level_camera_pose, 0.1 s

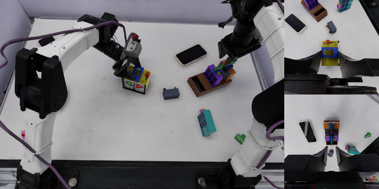R 322 521 405, 31 94 14, 39 0 -92, 32. L -4 595 394, 82 50 -27, -32 1 -95, 62. Camera 698, 3 90 44, 100 -3 0
R581630351531594514539500408032 L499649348582550473468501405062

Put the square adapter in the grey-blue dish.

L499644348582550472468499405020
